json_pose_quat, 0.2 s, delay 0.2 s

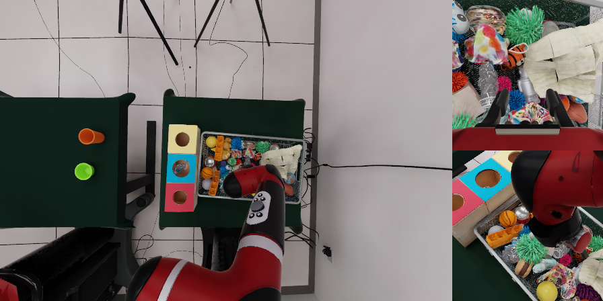R 576 -133 126, 15 -45 -88, -13 -89 43, 44. Camera 656 29 1036, 0 -2 -100, -2 -100 2
{"arm": {"position": [0.576, -0.133, 0.126], "rotation": [0.226, 0.969, -0.048, 0.087], "gripper": 0.044}}

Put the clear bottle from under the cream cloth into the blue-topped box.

{"arm": {"position": [0.562, -0.123, 0.134], "rotation": [0.150, 0.978, -0.054, 0.135], "gripper": 0.045}}
